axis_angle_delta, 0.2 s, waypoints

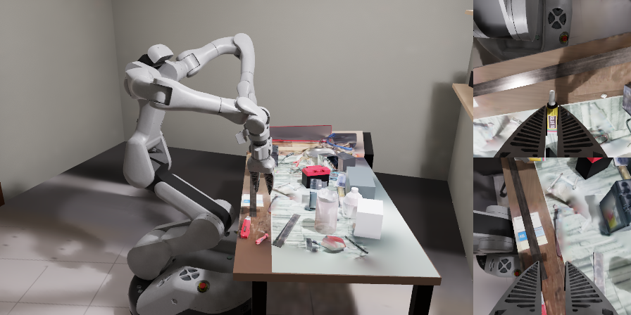R 536 -165 109, -2 33 -94, 100 1 -2, 45. L 438 195 55, 30 2 -95, -8 100 0, 19. Camera 972 -1666 815, -32 88 -34, 94 34 0

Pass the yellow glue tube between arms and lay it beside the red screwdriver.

right position: -0.9 3.5 0.7; rotation: 0.22 0.00 0.97 4.0; gripper: 5.1
left position: 0.3 -2.0 1.0; rotation: 0.00 -0.06 -1.00 8.0; gripper: 0.0
